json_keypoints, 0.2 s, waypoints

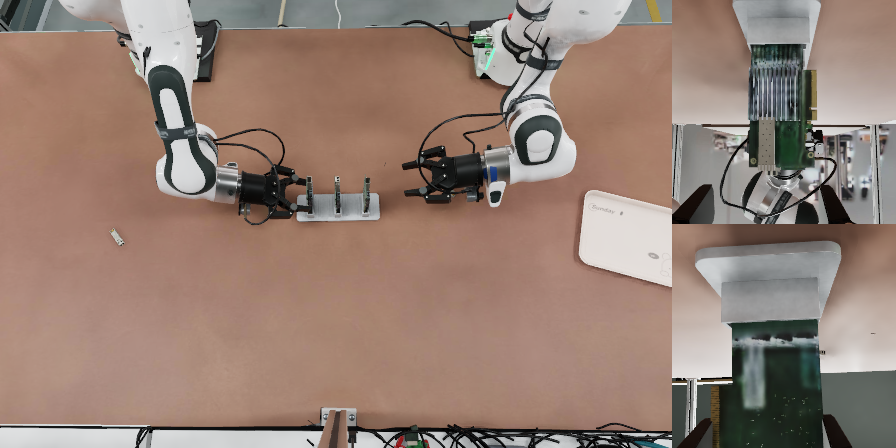R 456 -68 101, 0 94 -33, -100 0 1, 66. L 443 173 166, 2 -96 -29, 100 2 0, 66. Camera 862 25 1042, -33 -2 -94, 0 100 -2
{"right": {"points": [456.1, -181.4, 140.6, 499.0, -68.1, 100.9, 412.9, -68.0, 101.5]}, "left": {"points": [440.8, 288.1, 200.6, 486.0, 174.2, 165.8, 400.4, 172.4, 165.9]}}

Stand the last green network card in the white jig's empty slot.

{"right": {"points": [448.5, -185.2, 135.5, 471.8, -71.8, 96.4, 425.7, -71.4, 97.1]}, "left": {"points": [440.9, 288.1, 200.6, 486.1, 174.2, 165.7, 400.3, 172.4, 166.0]}}
